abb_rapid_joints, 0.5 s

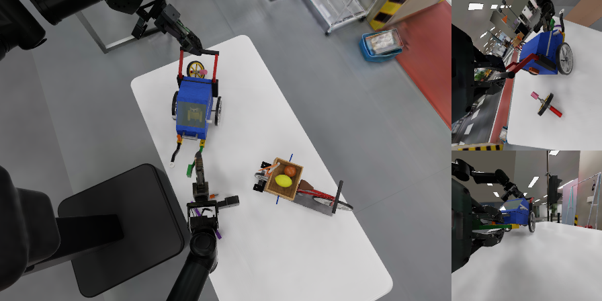R joints -41 -34 77 -69 -128 27 24, 433 49 76, 30 93 -20, -12 -18 -98, 18. L joints -52 55 -36 -63 -128 -51 52, 587 356 217, 46 -66 -59, 48 74 -47, 16. Camera 449 -166 899, 10 22 -97, 91 -42 0
T_ROB_R: MoveAbsJ [-41.1,-33.5,76.8,-68.8,-127.5,27.3,23.8], vmax, fine, tool0;
T_ROB_R: g_MoveTo 17.9;
T_ROB_L: MoveAbsJ [-52.4,54.8,-36.1,-63.4,-128.4,-50.8,52.1], vmax, fine, tool0;
T_ROB_L: g_MoveTo 15.8;

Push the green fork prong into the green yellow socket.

T_ROB_R: MoveAbsJ [-41.3,-38.7,76.5,-73.2,-127.6,28.9,23.1], vmax, fine, tool0;
T_ROB_R: g_MoveTo 20.1;
T_ROB_L: MoveAbsJ [-52.4,54.7,-36.1,-63.5,-128.4,-50.8,52.2], vmax, fine, tool0;
T_ROB_L: g_MoveTo 0.0;
